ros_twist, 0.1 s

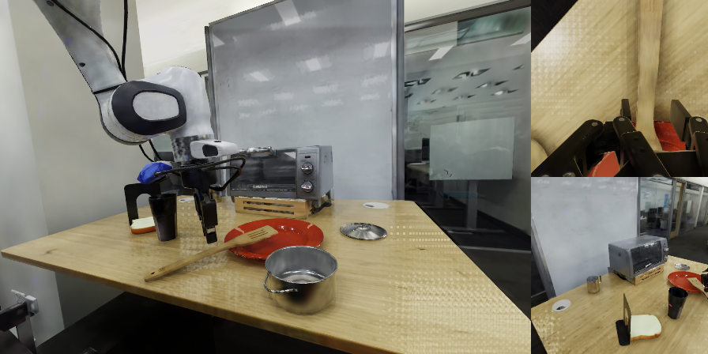R 436 -135 67, 4 -3 -100, 61 80 1, 42. Camera 86 -478 250, 87 47 -13, 47 -88 -7

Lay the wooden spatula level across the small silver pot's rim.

twist: {linear: {x: -0.001, y: 0.003, z: 0.004}, angular: {x: 0.00, y: 0.00, z: 0.00}}
gripper: {position: 0.042}
